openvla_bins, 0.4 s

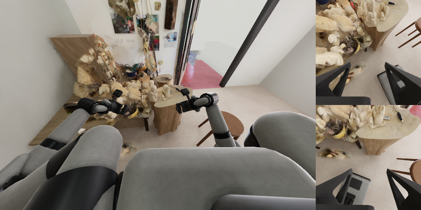R 175 17 627, -21 17 96, 94 -25 25, 89. L -246 18 624, 27 8 96, 91 30 -28, 89. Base. Camera 709, 0 -70 -72

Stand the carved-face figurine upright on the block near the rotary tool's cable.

128 128 128 128 128 128 253 128 128 128 128 128 128 253 143 123 129
